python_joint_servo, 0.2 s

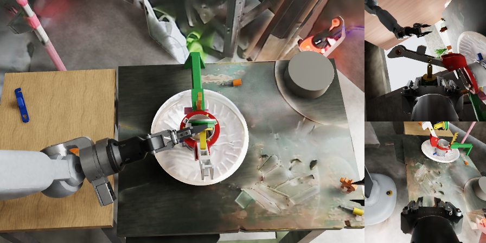R joints -29 5 -31 107 29 -3 -47, 380 -268 91, 22 59 -78, 98 -12 19, 32. L joints -8 -40 107 -86 37 12 -66, 466 52 158, 34 -93 13, 42 3 -91, 45. Camera 92 60 959, 43 4 -90, 8 -100 0
right.servo_j([-0.514, 0.091, -0.545, 1.875, 0.500, -0.048, -0.824])
right.gripper.move(0.032)
left.servo_j([-0.142, -0.703, 1.876, -1.503, 0.652, 0.201, -1.155])
left.gripper.move(0.045)

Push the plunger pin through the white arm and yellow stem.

right.servo_j([-0.545, 0.067, -0.568, 1.838, 0.560, -0.055, -0.807])
right.gripper.move(0.031)
left.servo_j([-0.135, -0.698, 1.863, -1.505, 0.658, 0.198, -1.149])
left.gripper.move(0.000)
